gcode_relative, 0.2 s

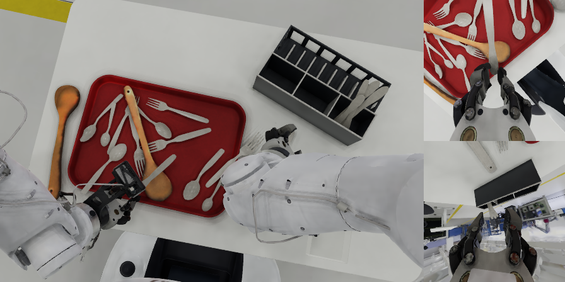R 392 -140 193, 51 -27 -82, 69 69 20, 44. L 218 174 87, 45 -33 -83, -65 -76 -5, 14. Camera 227 -11 998, 16 4 -99, 22 -98 0

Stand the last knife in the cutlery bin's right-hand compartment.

T1 G91 G1 X-14.6 Y20.8 Z1.6 A6.7 B4.0 C-0.9 S45.2
T2 G91 G1 X14.8 Y-17.1 Z2.0 A-2.1 B-6.1 C-4.8 S0.0
